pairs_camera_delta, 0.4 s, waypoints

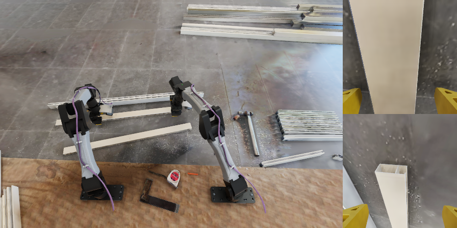R 12 -36 1075, -25 40 88, 9 91 -39, 69. L -451 24 1100, 2 59 80, 12 80 -59, 70. Camera 910, -2 -57 -82

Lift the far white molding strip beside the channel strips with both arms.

R: rotation rx=+0.1 ry=-0.1 rz=-0.1 grip=-1 | L: position x=-2 y=+1 z=+7 rotation rx=+1.1 ry=-0.7 rz=-0.2
